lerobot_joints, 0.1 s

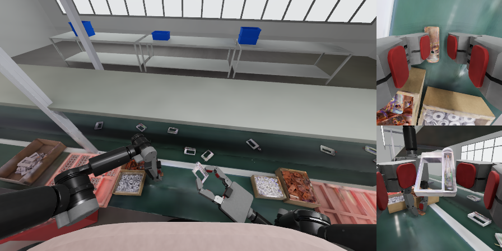R joints -84 95 -160 -15 -162 -106 6, 349 -68 237, 60 78 16, 79 -61 -2, 32. L joints -122 -106 144 -43 -20 72 28, 422 193 13, 2 -7 -100, -98 -19 0, 33. Torso joints 206. Base. Camera 80 2 881, 69 -1 -73, 0 -100 1
{"right_j1.pos": -84.5, "right_j2.pos": 95.3, "right_j3.pos": -159.6, "right_j4.pos": -15.1, "right_j5.pos": -161.8, "right_j6.pos": -106.2, "right_j7.pos": 5.6, "right_grip.pos": 31, "left_j1.pos": -122.0, "left_j2.pos": -105.7, "left_j3.pos": 144.4, "left_j4.pos": -43.1, "left_j5.pos": -20.0, "left_j6.pos": 71.6, "left_j7.pos": 28.3, "left_grip.pos": 31, "t1.pos": 205.6, "forward.pos": 0.0, "left.pos": 0.0, "turn_left.pos": 0.0}

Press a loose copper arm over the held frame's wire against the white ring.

{"right_j1.pos": -84.5, "right_j2.pos": 95.3, "right_j3.pos": -159.6, "right_j4.pos": -15.1, "right_j5.pos": -161.8, "right_j6.pos": -106.2, "right_j7.pos": 5.6, "right_grip.pos": 22, "left_j1.pos": -121.4, "left_j2.pos": -105.4, "left_j3.pos": 144.6, "left_j4.pos": -44.4, "left_j5.pos": -19.6, "left_j6.pos": 72.2, "left_j7.pos": 27.8, "left_grip.pos": 31, "t1.pos": 205.6, "forward.pos": 0.0, "left.pos": 0.0, "turn_left.pos": 0.0}
